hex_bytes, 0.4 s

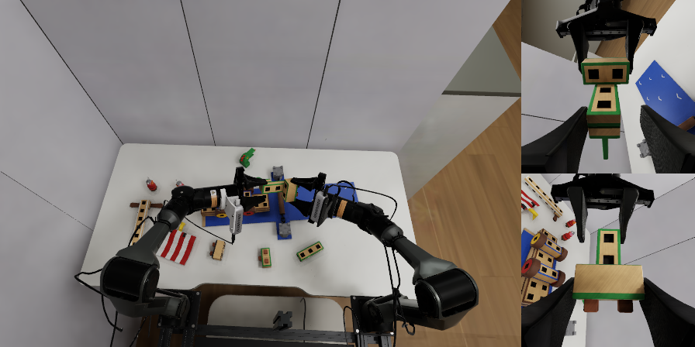R 94 793 380, -88 16 44, 9 -86 50, 63. L 1 795 381, 93 26 25, -9 85 -52, 53. Camera 1089, 0 88 48, 100 0 0

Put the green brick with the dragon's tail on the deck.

8058037FF80480B7FF8157FE7FA7EC8027F680575C
